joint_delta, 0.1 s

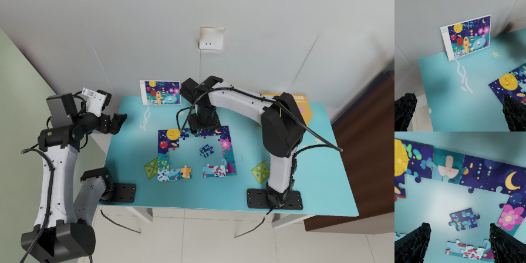R joints 49 109 87 -67 -2 31, 231 -36 85, -2 4 -100, 29 -95 -4, 65. L joints 15 37 40 -43 31 23, 231 282 198, 76 -33 -57, -39 -92 1, 94. Camera -195 -25 826, 50 1 -87, 4 -100 1

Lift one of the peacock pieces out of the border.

R488518563440500223496
